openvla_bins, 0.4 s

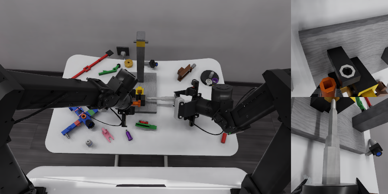R 121 8 732, -71 -22 67, 4 -96 -28, 50. L -49 23 710, 25 11 96, 3 -99 11, 17. Camera 700, 3 -48 -88

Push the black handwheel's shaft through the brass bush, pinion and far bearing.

128 128 128 128 128 128 25 128 123 130 128 128 127 0
